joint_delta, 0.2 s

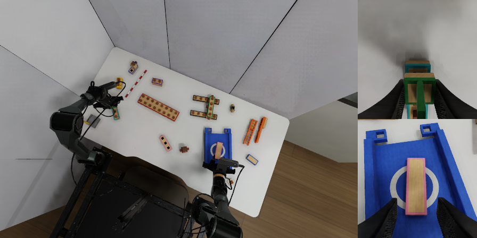R joints 0 85 -8 -11 -28 3, 269 -276 73, 69 13 -72, 20 -98 1, 45. L joints 16 107 -55 -2 41 -25, 293 397 41, -1 -1 -100, 67 -74 0, 31. Camera 153 -96 1151, 20 10 -97, 42 -91 0

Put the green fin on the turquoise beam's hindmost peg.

R500500500500500500501 L497506498511497494469
